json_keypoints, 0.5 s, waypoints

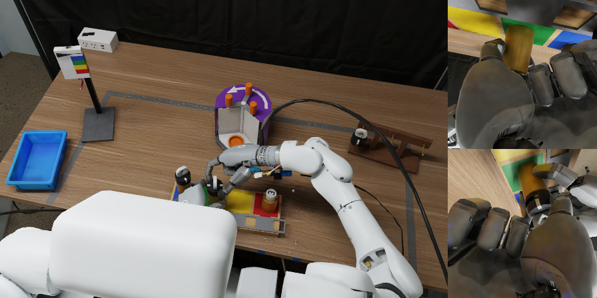R 407 16 105, -44 42 -79, -75 -66 6, 41, tips -23 -131 245, -20 -184 246, -3 -139 141, 17 -141 135, 35 -148 125. L 405 20 55, 54 -32 -78, 59 80 8, 36, tips -62 143 224, -62 192 226, -30 149 127, -9 151 124, 10 157 116. Camera -168 -104 1093, 58 10 -81, 17 -98 0
{"right": {"points": [459.2, -34.9, 200.3, 429.3, 35.7, 103.1, 384.1, -4.4, 106.8], "thumb": [-23.3, -131.2, 245.2], "index": [-20.2, -183.8, 245.6], "middle": [-3.2, -139.2, 141.4], "ring": [16.9, -140.9, 134.9], "little": [34.9, -147.6, 124.7]}, "left": {"points": [340.5, 58.2, 148.5, 421.7, 42.6, 57.1, 388.7, -2.4, 52.6], "thumb": [-61.7, 142.9, 223.6], "index": [-61.6, 191.5, 225.6], "middle": [-30.0, 149.4, 127.3], "ring": [-9.1, 151.3, 124.2], "little": [10.4, 157.1, 116.0]}}

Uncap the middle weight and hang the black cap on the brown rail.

{"right": {"points": [457.0, -34.0, 212.3, 411.5, 22.3, 116.1, 396.6, 8.9, 117.4]}, "left": {"points": [340.5, 57.8, 148.3, 411.0, 27.5, 55.5, 399.2, 11.4, 54.0], "thumb": [-61.8, 142.7, 223.6], "index": [-61.6, 191.4, 225.5], "ring": [-9.1, 151.4, 124.1]}}
